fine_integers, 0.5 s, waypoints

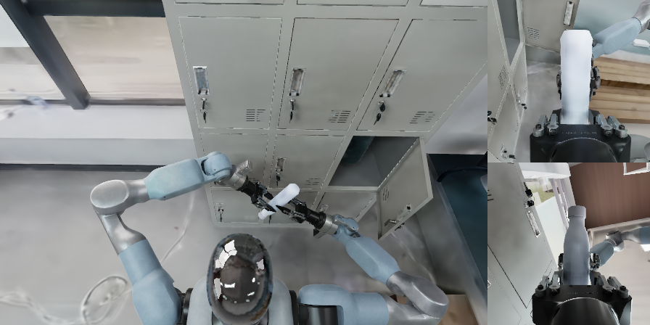R 393 -139 787, 26 91 34, -95 17 26, 47. L 389 -122 763, -18 -72 -67, -98 6 20, 48. Camera -101 -7 1778, 56 1 -83, 2 -100 0
39295,-13851,78672,-6548,11795,13560,4715,38911,-12192,76278,16962,-16504,5347,4771

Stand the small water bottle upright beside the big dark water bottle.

39047,-13714,78704,-6650,11733,13652,312,38911,-12192,76278,16997,-16519,5393,7840
